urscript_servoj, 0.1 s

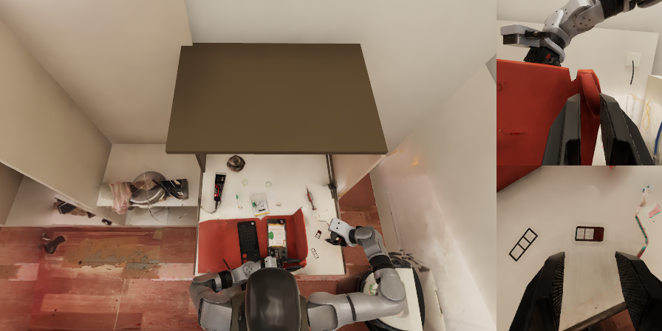R joints -32 -91 47 8 49 5 56, 239 -253 53, 20 51 -84, 89 -45 -6, 38. L joints -27 26 -76 3 -33 -37 -16, 134 -123 108, 10 -95 29, -99 -7 8, 12. Camera 56 59 1055, 43 -1 -90, -1 -100 1
servoj([-0.5499, -1.5951, 0.8288, 0.1312, 0.8566, 0.0910, 0.9855]) # right
rq_move(137) # right
servoj([-0.4698, 0.4547, -1.3179, 0.0585, -0.5681, -0.6529, -0.2730]) # left
rq_move(218) # left

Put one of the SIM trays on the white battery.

servoj([-0.5814, -1.5842, 0.8370, 0.0737, 0.8343, 0.1799, 0.9351]) # right
rq_move(121) # right
servoj([-0.4708, 0.4625, -1.3252, 0.0632, -0.5647, -0.6404, -0.2757]) # left
rq_move(255) # left
